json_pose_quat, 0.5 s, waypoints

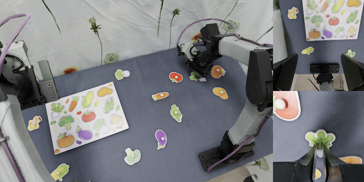R 343 -296 22, 22 17 -96, 65 -76 1, 13. L 275 290 308, 44 -1 -90, -1 -100 1, 87. Camera -13 106 822, 41 -13 -90, -31 -95 0
{"right": {"position": [0.343, -0.296, 0.022], "rotation": [0.045, -0.929, -0.341, -0.134], "gripper": 0.013}, "left": {"position": [0.275, 0.290, 0.308], "rotation": [0.005, 0.974, -0.004, 0.227], "gripper": 0.087}}

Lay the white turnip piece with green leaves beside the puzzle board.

{"right": {"position": [0.351, -0.280, 0.067], "rotation": [-0.017, -0.957, -0.215, -0.193], "gripper": 0.000}, "left": {"position": [0.279, 0.322, 0.296], "rotation": [-0.065, 0.937, 0.165, 0.301], "gripper": 0.081}}
